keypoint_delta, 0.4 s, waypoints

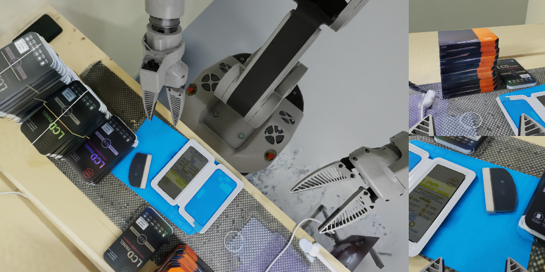R -108 633 157, -13 82 -56, -97 1 23, 59. L 217 522 -60, -75 43 -50, -56 0 83, 82. Base. Camera 702, 0 99 17, 100 0 0

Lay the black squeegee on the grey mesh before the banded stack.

R499500500504500500495500502 L500500501496499503502498496 B520501500
